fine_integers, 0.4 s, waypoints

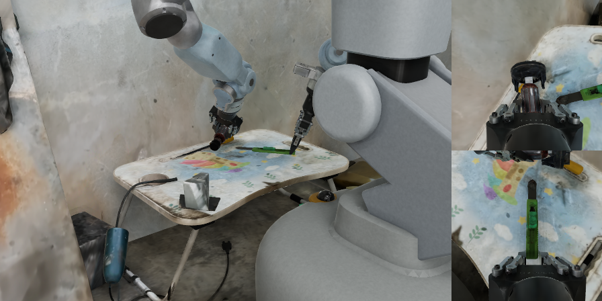R 386 -155 35, 26 23 -94, 65 -76 -1, 23. L 539 -22 68, 60 -34 -73, -77 -51 -39, 36. Camera -593 865 581, 73 -58 -37, -62 -78 0
38611,-15515,3478,-27865,-10242,-4924,2346,53915,-2180,6783,-24383,15447,-11511,3585

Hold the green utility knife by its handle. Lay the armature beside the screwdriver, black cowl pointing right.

42153,-15707,3254,-25651,-14282,-4536,0,56953,-6932,5793,-22484,19603,-11860,0
